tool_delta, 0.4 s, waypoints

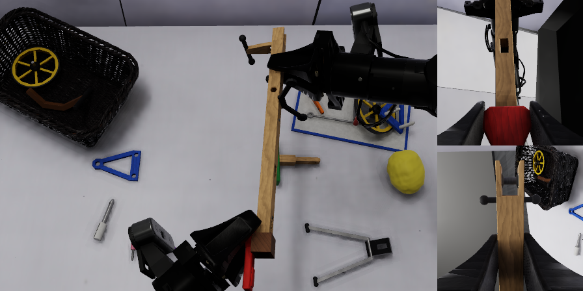R 83 620 390, -89 32 32, 30 95 -11, 18. L 36 606 161, 76 -16 63, -26 -96 7, 35. Camera 931, 0 92 40, 100 0 0

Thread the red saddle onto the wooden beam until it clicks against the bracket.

R503500500500503501482 L504499501500496500465
